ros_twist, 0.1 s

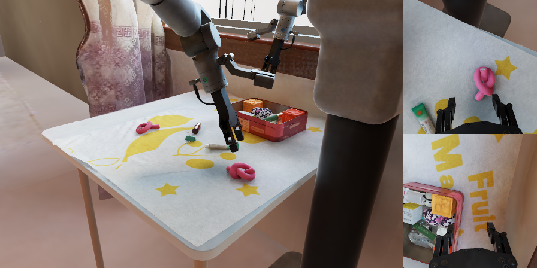R 468 -310 142, 10 26 -96, 20 -95 -23, 56. L 215 131 80, -34 -18 -92, -51 86 2, 61. Camera -225 623 384, 70 -60 -40, -65 -76 0

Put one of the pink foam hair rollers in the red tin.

right_twist: {linear: {x: 0.000, y: 0.000, z: 0.000}, angular: {x: 0.00, y: 0.00, z: 0.00}}
right_gripper: {position: 0.056}
left_twist: {linear: {x: -0.010, y: 0.046, z: -0.015}, angular: {x: 0.01, y: 0.00, z: -0.14}}
left_gripper: {position: 0.062}
